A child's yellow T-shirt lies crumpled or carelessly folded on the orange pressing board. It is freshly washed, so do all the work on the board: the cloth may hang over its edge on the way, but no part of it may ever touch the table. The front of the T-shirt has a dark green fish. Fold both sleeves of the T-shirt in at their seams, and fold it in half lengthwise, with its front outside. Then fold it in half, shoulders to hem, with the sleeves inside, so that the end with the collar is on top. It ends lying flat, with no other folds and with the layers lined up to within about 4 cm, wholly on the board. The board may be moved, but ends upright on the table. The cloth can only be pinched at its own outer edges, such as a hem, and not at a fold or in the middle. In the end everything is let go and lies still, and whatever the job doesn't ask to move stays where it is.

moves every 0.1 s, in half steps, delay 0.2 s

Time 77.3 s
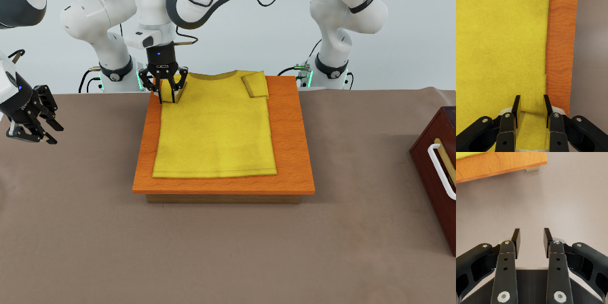C553 R402652373525597503483508402033e392578491 L456680428504595468400501493033e568594482

L483520479
L487518480494500502500
L489516482494500502500
L489516482494500502500
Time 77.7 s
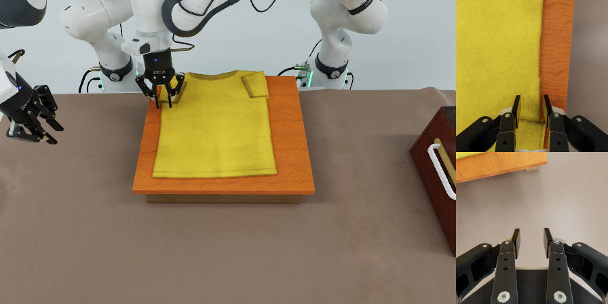C553 R402652373525597503483508402033e392578491 L454684427503595469400501492033e565596480

L491518482494500502500
L492516484494500500500
L494512484492500500500
L494506484492500500500
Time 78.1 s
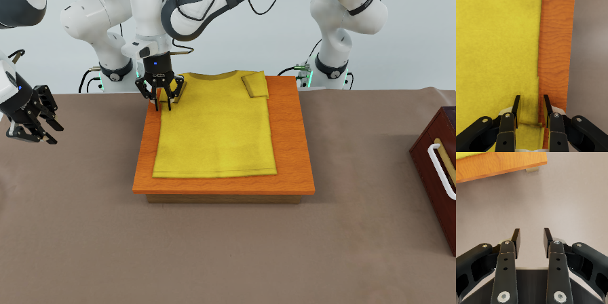C553 R402652373525597503483508402033e392578491 L453687427503595469400501492033e565597479

L494502484492500502500
L494500484494500502500
L494500484494500502500
L496500486
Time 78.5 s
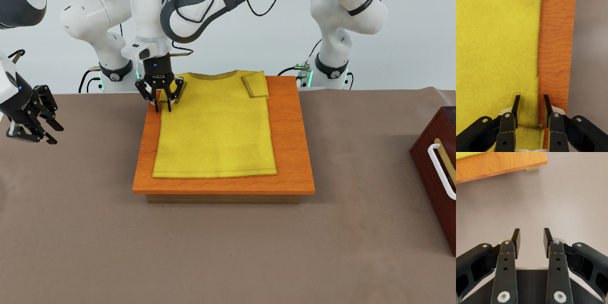C553 R402652373525597503483508402033e392578491 L453688427503595468400501492033e564598479

L496502492
L498502496
hold
hold
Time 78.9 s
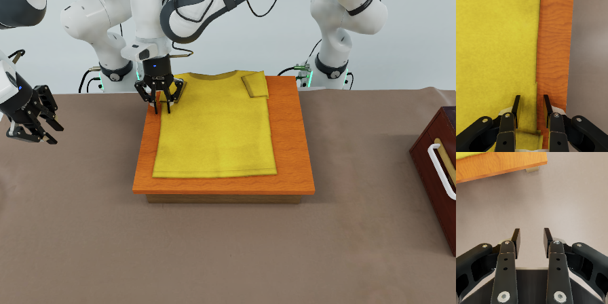C553 R402652373525597503483508402033e392578491 L453688425503594466400500492033e564598479

hold
L498500500500500500466
L498500500500500500466
L498500500500500500466
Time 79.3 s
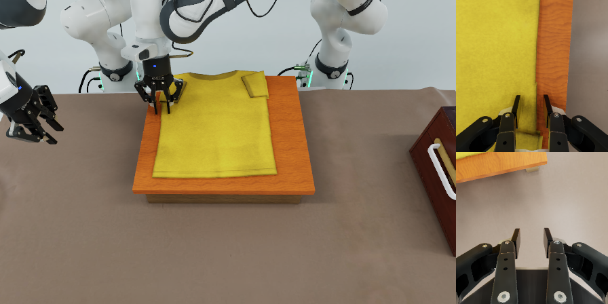C553 R402652373525597503483508402033e392578491 L453688425503594466400500492033e564598479

L500502502500500498483
L502502502500500498488
L502500502500500500488
L502500502500500500488
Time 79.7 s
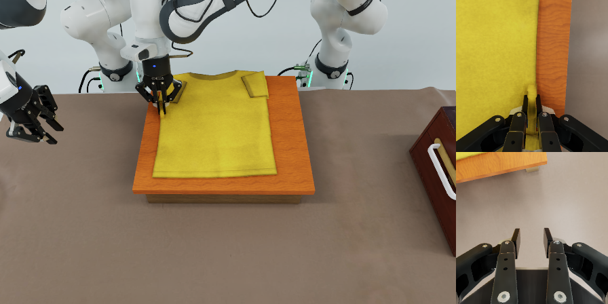C553 R402652373525597503483508402033e392578491 L452688425502594466400500493012e564598479

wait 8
R503502520498496496512 L506484502
R505504538498492494512 L508470502502500500490
R510506566496486490512 L514444502
R511504592494480486500 L520420503504500500490
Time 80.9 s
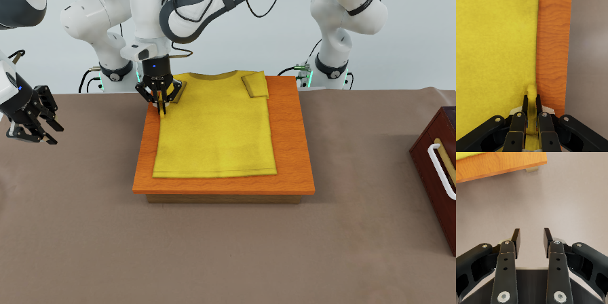C553 R402652374525597503482508402039e392578492 L452687425502594466400500493012e564598479

R511502608492476484500 L528404505506502498490
R510502618492474484500 L544400507508504498490
R510504620491472482500 L554404508508506498490
R510506620491472484500 L564410508508506500490
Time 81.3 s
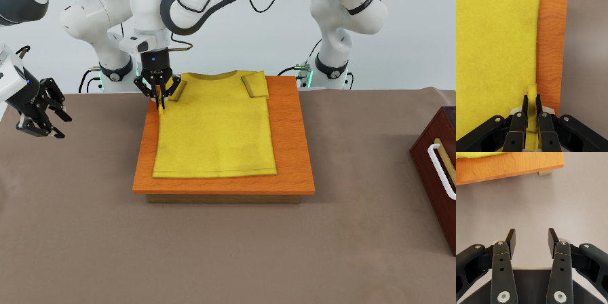C553 R404655383531595505488509401045e386578499 L453680424501594465400498492012e565596481

R505506592490478488500 L556434510508506498490
R505508590490478490500 L566442512506506498490
R505508592490476490500 L572446516506508500490
R505512602490474488500 L579440518506508500490
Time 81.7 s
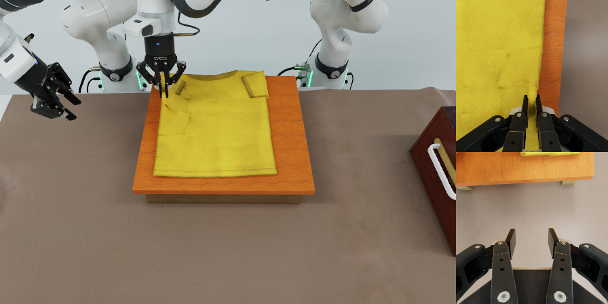C553 R406655397538592507498508400045e375579513 L457668423499594467400496492012e571591485

R501510582490478492500 L568450514502508502490
R501508588490478490500 L570444512500506504490
R503508594490478490500 L572444514500506506490
R503510602490476488500 L576440514500506506490
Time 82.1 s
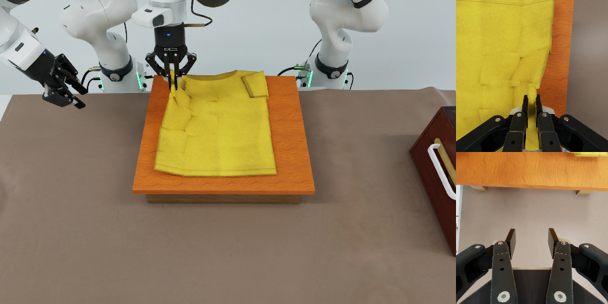C553 R408657409543590509507506400045e369582522 L464661424498595469400495493012e576586491

R501510596492476490500 L586430513498506508490
R499508586492478492500e466542579 L592426511498506510490
R498504570492482494500 L588430511496504508490
R494502550494486498500 L594436509494504514490
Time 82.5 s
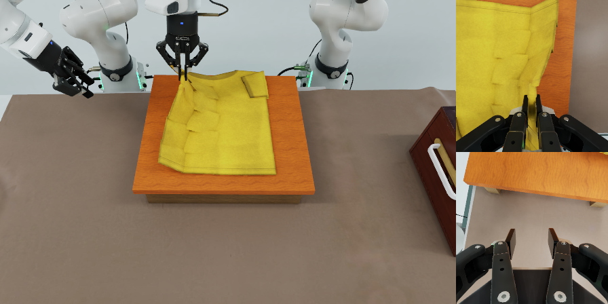C553 R410658420548587510516503401045e363586532 L472653425494596471401491494012e582582502

R491502534496490500500 L598442511495504518490
R489502522496492502500 L592454511495504520490
R490502516498492502500 L602470509493504524490
R488502516498492502500 L604486513493504528490
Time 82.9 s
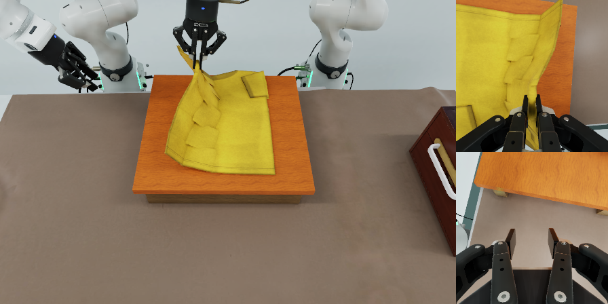C553 R411659425550586510519501402045e361589537 L482644425487595471401485494012e587579516

R488502516498492502500 L594498517495504526490
R490500514498494502500 L595516519493504526490
R492498510 L591528521493504528490
R496498506 L581532521493504526490
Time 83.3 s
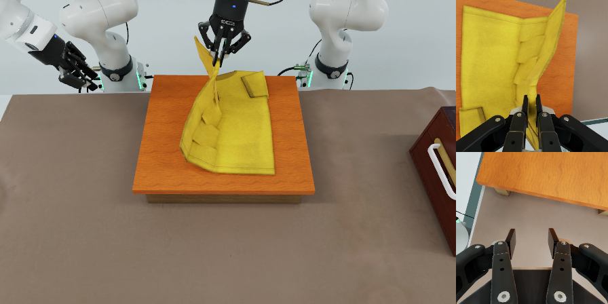C553 R410659426549586511521501402045e361589538 L495642424476593471404473494012e594579530

R498498504 L581544521495504524490
L579552520495504524490
L567548520495504522490
L567554520493504522490
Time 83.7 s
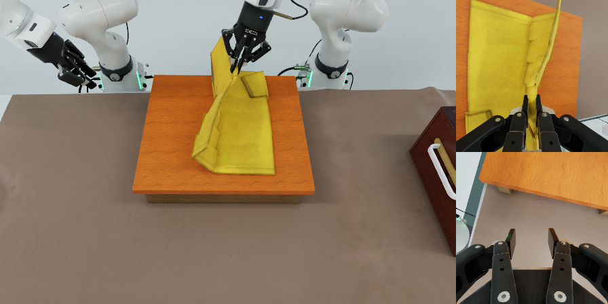C553 R409659427549586511522500403045e360590539 L505649425466589470407463494012e601581538

L565556520493504522490
L559550520493504520490
L559554518493504524490
L557556518493504526490
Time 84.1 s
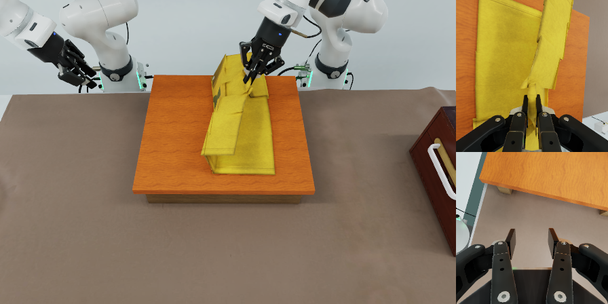C553 R409659428549586511522500403045e360590539 L514659425458586470411454494012e606582541

L551552518491504528490
L545546517491504526490
L531526517493504520522
L519506517494504516522
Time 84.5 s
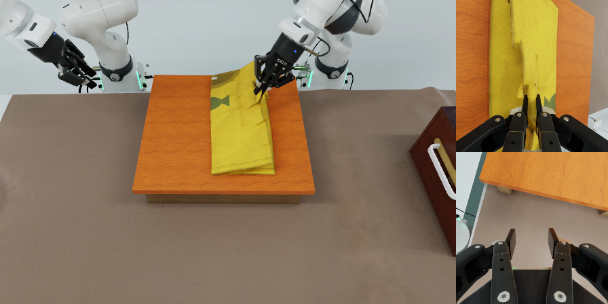C553 R409659428549586511522500403045e360590539 L521669425449580469417445495012e612582540

L510490514494504510522
L506482512492504508513e517510527
L510470512492504508500
L516460514492504508500
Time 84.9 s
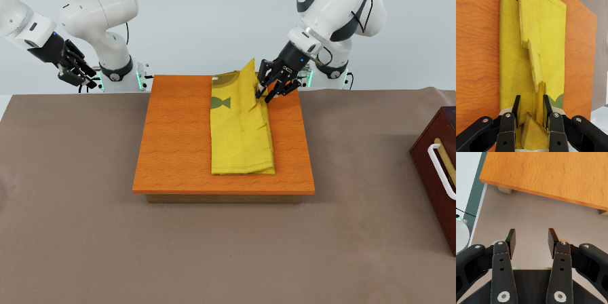C553 R409659428549586511522500403045e360590539 L524674426445578470419441495033e617582537

R516504504 L533438521496502504500
R530506511 L551422530498504500500
R536508513 L555424530
R559508524 L563432526504502492500
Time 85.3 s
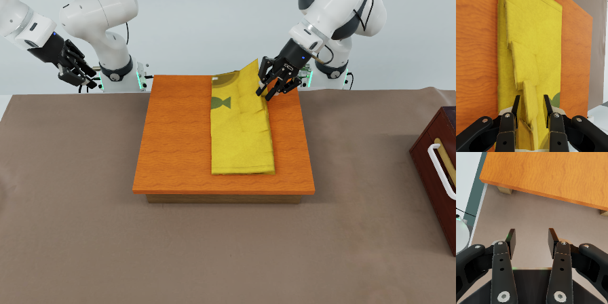C553 R410659428549586512523500403045e360590539 L526670427444577471420440496033e618584541

R579508530 L565448526508500486500
R599506539 L569462522513500480500
R583500533498504496500 L554470514508500484500
R585500537496504494500 L554476512511500482500
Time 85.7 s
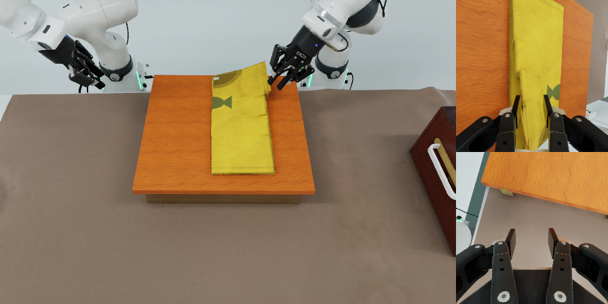C553 R415662431547587513524502403045e361590540 L533664430447581474417444495033e619587551

R589498541496504492500 L556480514513502478500e465506525
R599500545496506492500 L564480514517502475500e461502519
R585498541498506492500 L554478510513502480500
R587498543498506492500 L554478508513500480500
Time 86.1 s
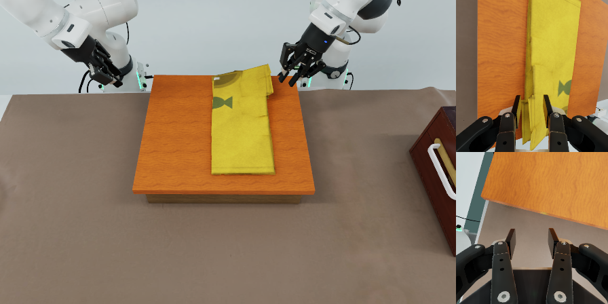C553 R426664435546588513524502403045e361591541 L541663432454587481412452492033e616588554

R589500543498504492500 L554484508515502478500
R599500547498504492500 L560486510519502475500
R583500541498504494500 L548486503515502478500
R585500543498504494500 L538486497512502484500
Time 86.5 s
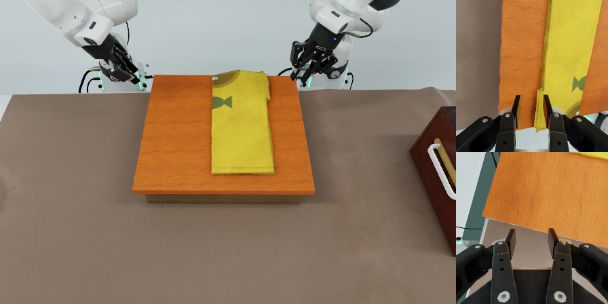C553 R436665440546588513524502403045e360592542 L550662434463592488408462489033e612588555

R587500543498506494500 L528488497510502486500
R597500547498506492500 L528490499510502486500
R579500542498504492500 L522490499508502490500
R581500545498504494500 L516488496506500492500
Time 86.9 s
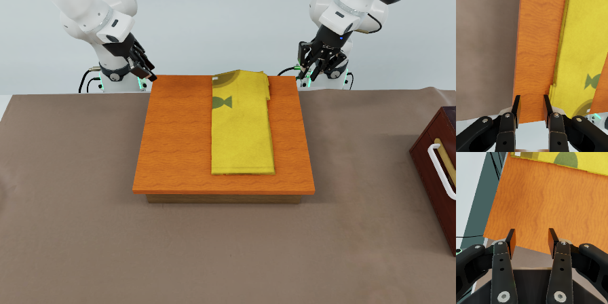C553 R449667445546588512524501403045e359592541 L556661435472596494405471488033e610587553

R583502545500504494500 L510488496504500496500
R595502549500506494500 L506488498
R579502540500504494500 L506488498
R581506539502504494500 L506488498
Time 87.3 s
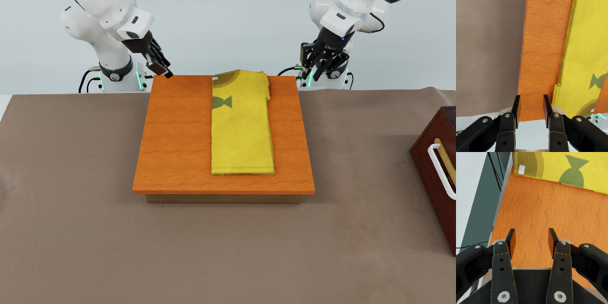C553 R460668451547588512524500403045e359591539 L557661434473596496405473487033e609586552

R583508539502504496500 L504490498
R595512541502504496500e527472467 L502494498
R581512533
R583516533
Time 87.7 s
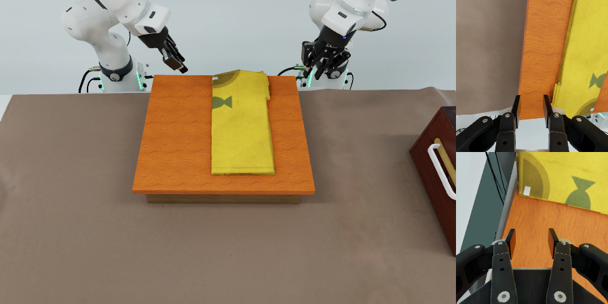C553 R470669457549587511524499403045e359590537 L558660434474596497404474487033e609586552

R587516531504504500500
R599516537504504498500
R585512531504504500500
R589512533506504500500
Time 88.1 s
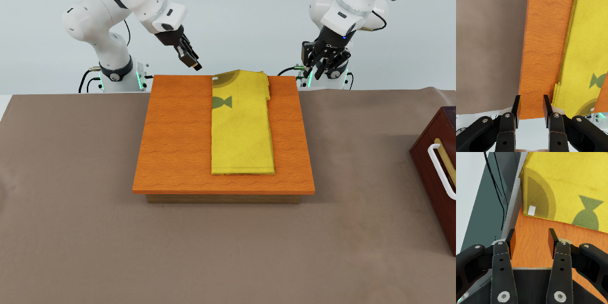C553 R478671461549587510524498403045e361588534 L558660434474597497404474487033e608586551

R595512533506504500500
R605514535506504498500
R587512529
R579524526
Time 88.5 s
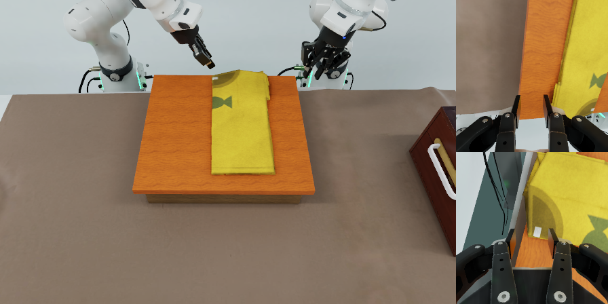C553 R488673466548587510523498403045e366584529 L558660434474597497404474487033e608586551

R571528522
R567530520
R561526520
R552526516
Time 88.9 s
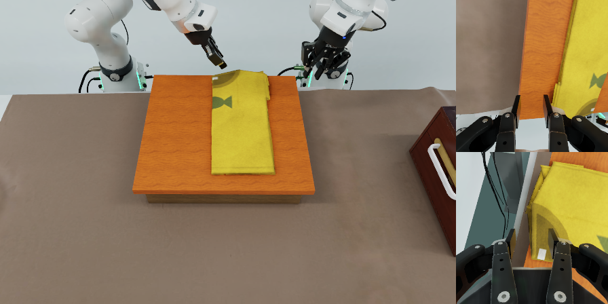C553 R497677470548587510523499403045e372581524 L558660434474597497404474487033e608586551

R542524511
R536524509
R532520509
R530518509
